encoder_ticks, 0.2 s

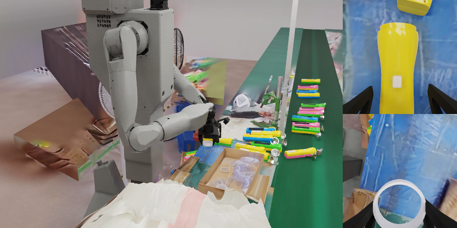R joints -14 -21 58 105 49 -44 80, 327 94 85, -7 27 -96, 97 25 0, 53. L joints -22 49 -25 -116 71 34 -45, 345 277 40, 44 3 -90, 1 -100 -3, 65. Torso joints -205. Base. Head 0 60. Camera 744 -1619 892, -32 88 -34, 94 34 0
1890,1808,2707,3238,2608,1553,2955,53,1800,2606,1763,727,2851,2429,1532,65,-205,0,0,2048,2048,2729

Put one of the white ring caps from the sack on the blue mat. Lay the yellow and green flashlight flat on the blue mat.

1896,1848,2714,3208,2610,1543,2933,48,1769,2633,1813,662,2902,2447,1494,66,-205,0,0,2048,2048,2729
